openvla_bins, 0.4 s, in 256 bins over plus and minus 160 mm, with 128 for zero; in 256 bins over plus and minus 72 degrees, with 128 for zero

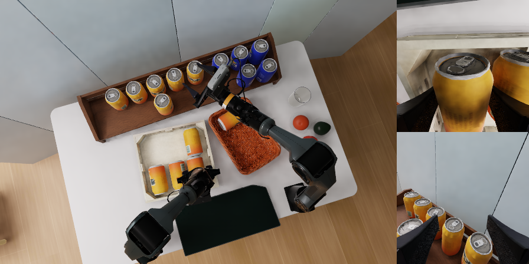R -19 -192 924, -79 -57 22, 58 -82 -2, 76. L -4 166 1089, -6 0 100, -98 21 -6, 66. Camera 1152, 0 -15 -99

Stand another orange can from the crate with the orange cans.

134 121 123 124 127 133 194 128 126 115 128 128 128 62
